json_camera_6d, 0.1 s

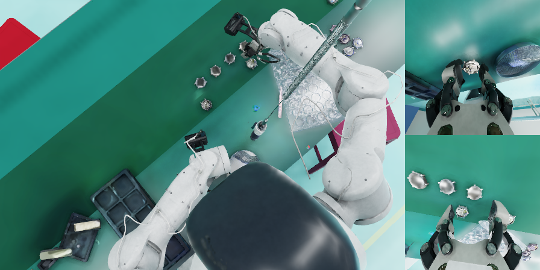R 167 -312 1365, -26 -2 97, 57 -81 14, 80. L 23 123 1289, 0 18 98, 96 -29 5, 34. Camera 1335, 0 -17 -98
{"right": {"position": [0.167, -0.312, 1.365], "rotation": [-0.783, -0.582, -0.218, 0.566, -0.813, 0.135], "gripper": 0.080}, "left": {"position": [0.023, 0.123, 1.289], "rotation": [-0.291, -0.941, 0.171, 0.957, -0.287, 0.048], "gripper": 0.034}}

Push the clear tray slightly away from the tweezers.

{"right": {"position": [0.199, -0.263, 1.346], "rotation": [-0.668, -0.737, -0.108, 0.731, -0.676, 0.094], "gripper": 0.080}, "left": {"position": [-0.021, 0.149, 1.272], "rotation": [-0.366, -0.917, 0.158, 0.931, -0.360, 0.067], "gripper": 0.000}}
